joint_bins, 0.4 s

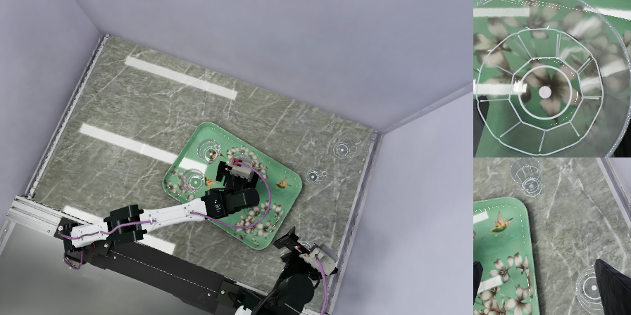R joints -12 49 61 -38 5 6, 269 -369 286, 86 -26 -44, -31 -95 -6, 86. L joints -58 145 120 -27 -48 -42, 414 -125 38, 84 6 -53, 6 -100 -2, 86. Camera 281 -163 1121, 16 6 -99, 35 -94 0

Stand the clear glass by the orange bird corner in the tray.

128 128 128 128 128 128 255 120 111 116 115 124 117 255
